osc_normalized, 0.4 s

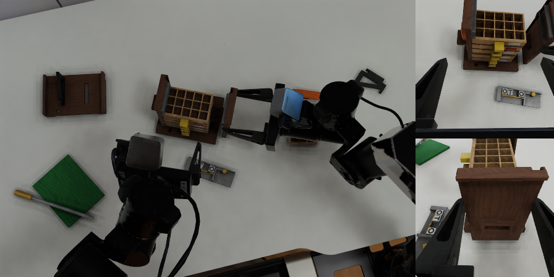R 343 -72 90, 41 89 -18, 91 -42 0, 64. L 302 51 146, 76 -37 -53, -39 -92 8, 97. Camera 160 20 839, 19 -5 -98, -24 -97 0

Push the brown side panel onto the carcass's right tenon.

[0.004, 0.015, 0.015, 0.000, 0.000, 0.000, 0.53, 0.000, 0.000, 0.000, 0.000, 0.000, 0.000, -1.00]
